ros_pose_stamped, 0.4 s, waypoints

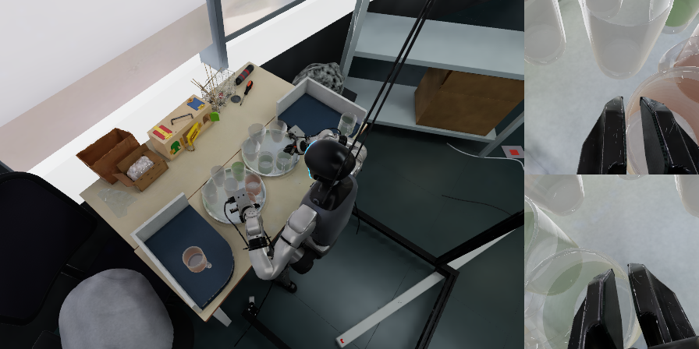R 292 -166 87, 73 21 -65, 25 -97 -2, 9. L 272 156 89, 75 -32 -58, -38 -93 2, 10. Camera -148 498 1164, 34 -39 -85, -76 -65 0
right_pose: {position: {x: 0.2921, y: -0.1657, z: 0.0871}, orientation: {x: -0.901, y: -0.112, z: -0.415, w: 0.062}}
right_gripper: {position: 0.0095}
left_pose: {position: {x: 0.2721, y: 0.1561, z: 0.0887}, orientation: {x: 0.874, y: -0.167, z: 0.445, w: 0.097}}
left_gripper: {position: 0.0098}

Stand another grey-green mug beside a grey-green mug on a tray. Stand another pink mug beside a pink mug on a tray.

right_pose: {position: {x: 0.2928, y: -0.1658, z: 0.0876}, orientation: {x: -0.902, y: -0.113, z: -0.413, w: 0.061}}
right_gripper: {position: 0.0209}
left_pose: {position: {x: 0.2725, y: 0.1559, z: 0.0892}, orientation: {x: 0.874, y: -0.167, z: 0.446, w: 0.098}}
left_gripper: {position: 0.0205}
